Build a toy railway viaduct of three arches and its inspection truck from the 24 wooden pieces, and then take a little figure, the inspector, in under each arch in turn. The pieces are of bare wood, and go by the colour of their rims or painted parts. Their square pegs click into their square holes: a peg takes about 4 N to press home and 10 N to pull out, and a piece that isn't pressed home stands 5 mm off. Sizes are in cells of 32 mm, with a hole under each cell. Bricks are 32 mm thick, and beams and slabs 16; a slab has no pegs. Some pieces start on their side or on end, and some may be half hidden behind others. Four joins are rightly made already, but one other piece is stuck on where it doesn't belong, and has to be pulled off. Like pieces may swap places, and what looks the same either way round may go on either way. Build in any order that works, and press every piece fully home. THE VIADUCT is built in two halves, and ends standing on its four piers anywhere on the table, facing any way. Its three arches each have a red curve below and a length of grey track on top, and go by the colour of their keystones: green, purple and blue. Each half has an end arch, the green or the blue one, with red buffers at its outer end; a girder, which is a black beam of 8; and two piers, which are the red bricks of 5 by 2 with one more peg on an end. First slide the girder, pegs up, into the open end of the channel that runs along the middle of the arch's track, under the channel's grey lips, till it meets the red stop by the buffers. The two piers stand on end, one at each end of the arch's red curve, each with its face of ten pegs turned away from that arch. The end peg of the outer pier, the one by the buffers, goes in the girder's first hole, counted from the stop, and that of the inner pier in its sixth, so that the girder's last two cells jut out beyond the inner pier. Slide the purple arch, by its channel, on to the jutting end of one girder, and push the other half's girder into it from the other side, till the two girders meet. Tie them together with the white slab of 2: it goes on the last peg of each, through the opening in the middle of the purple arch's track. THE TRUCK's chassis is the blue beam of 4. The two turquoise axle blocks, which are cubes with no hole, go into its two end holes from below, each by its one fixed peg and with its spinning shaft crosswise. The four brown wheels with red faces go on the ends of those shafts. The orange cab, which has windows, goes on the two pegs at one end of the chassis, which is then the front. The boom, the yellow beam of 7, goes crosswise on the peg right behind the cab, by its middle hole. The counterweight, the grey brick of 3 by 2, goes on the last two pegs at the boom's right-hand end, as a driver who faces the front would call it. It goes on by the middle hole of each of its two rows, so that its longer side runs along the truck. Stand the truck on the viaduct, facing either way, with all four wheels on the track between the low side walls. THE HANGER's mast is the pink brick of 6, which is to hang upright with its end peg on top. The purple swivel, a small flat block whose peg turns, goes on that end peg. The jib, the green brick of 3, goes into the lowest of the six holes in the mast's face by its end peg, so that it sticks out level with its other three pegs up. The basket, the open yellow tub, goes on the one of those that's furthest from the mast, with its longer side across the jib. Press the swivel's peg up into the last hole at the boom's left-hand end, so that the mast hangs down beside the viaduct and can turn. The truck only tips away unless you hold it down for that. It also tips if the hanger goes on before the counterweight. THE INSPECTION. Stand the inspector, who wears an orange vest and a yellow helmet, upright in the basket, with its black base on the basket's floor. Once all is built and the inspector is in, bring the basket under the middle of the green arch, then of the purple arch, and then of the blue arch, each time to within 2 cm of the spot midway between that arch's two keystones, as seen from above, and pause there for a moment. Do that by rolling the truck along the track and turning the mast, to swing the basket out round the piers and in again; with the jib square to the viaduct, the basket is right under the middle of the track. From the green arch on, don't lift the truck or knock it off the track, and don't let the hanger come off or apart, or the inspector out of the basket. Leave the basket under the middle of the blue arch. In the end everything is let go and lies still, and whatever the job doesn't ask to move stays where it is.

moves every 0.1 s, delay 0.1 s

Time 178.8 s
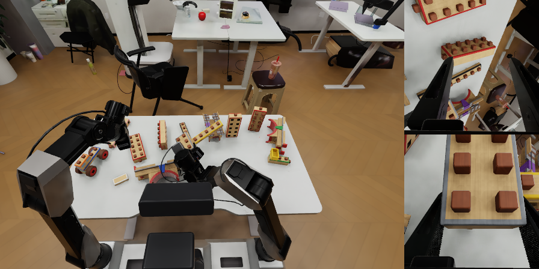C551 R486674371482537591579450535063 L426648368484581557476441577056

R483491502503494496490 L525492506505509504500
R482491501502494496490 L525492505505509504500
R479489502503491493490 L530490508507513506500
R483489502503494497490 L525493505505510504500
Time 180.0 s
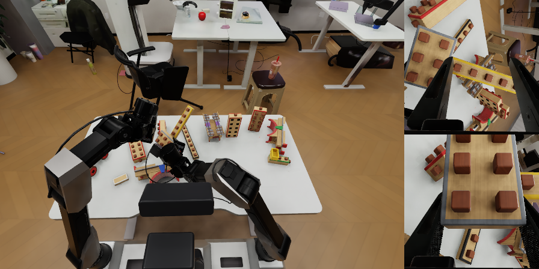C551 R466669371466537586551430550063 L454639375498566575522427565056

R485495502502495497490 L522492504505508503500
R487496500501496497490 L518494503504507503500
R492495500 L510496502502503501500
R493495500502498500490 L508498503502502500500
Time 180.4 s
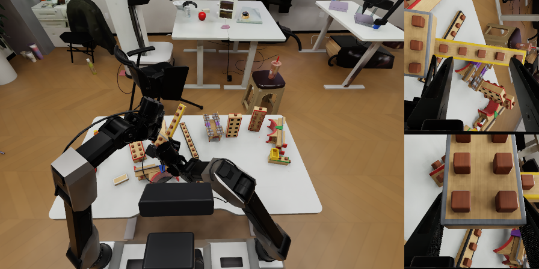C551 R461669372463538585544427552063 L461637377503562579532425558056

R493496500502497499490 L508499505502503501500
R493496501501497499490 L509501505501503501500
R493495501 L508501505501503501500
R494494501501498499490 L508500505502503501500
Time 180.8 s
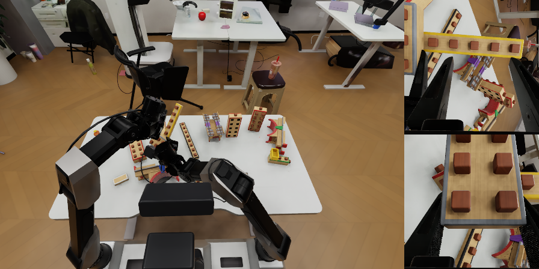C551 R459669372461538584540425553063 L463637379504561579535425556056

R493495500501498499490 L508499504502503500500
R494495500501498500490 L508499503
R496496499 L505499502
R498495500 L503499501
